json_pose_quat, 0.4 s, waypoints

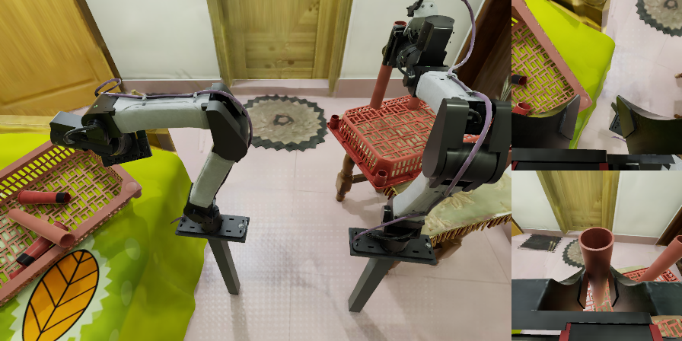R 442 -230 344, 98 19 -1, 19 -98 -2, 33. L 77 460 213, 70 33 -63, 42 -91 -1, 66. Camera -406 2 720, 66 16 -73, 16 -98 -7
{"right": {"position": [0.442, -0.230, 0.344], "rotation": [0.075, -0.708, -0.061, -0.699], "gripper": 0.033}, "left": {"position": [0.077, 0.460, 0.213], "rotation": [0.097, -0.882, -0.192, -0.419], "gripper": 0.066}}

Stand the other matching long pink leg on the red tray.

{"right": {"position": [0.469, -0.333, 0.331], "rotation": [-0.047, -0.715, 0.053, -0.695], "gripper": 0.000}, "left": {"position": [0.005, 0.556, 0.203], "rotation": [0.161, -0.894, -0.329, -0.259], "gripper": 0.067}}
